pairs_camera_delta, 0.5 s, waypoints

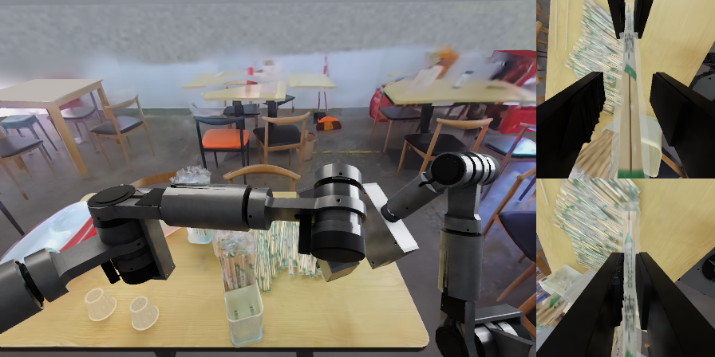R 168 163 589, -34 60 72, 31 80 -52, 10. L 105 154 539, 9 51 86, 30 80 -51, 41. Base. Camera 660, -1 -83 -56

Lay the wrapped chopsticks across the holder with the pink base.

R: position x=-1 y=+0 z=+2 rotation rx=+2.2 ry=+4.6 rz=-3.1 grip=-3 | L: position x=+0 y=+0 z=+0 rotation rx=+0.3 ry=+0.3 rz=-0.1 grip=-1 | base forward=+0 left=+0 turn_left=+0.0
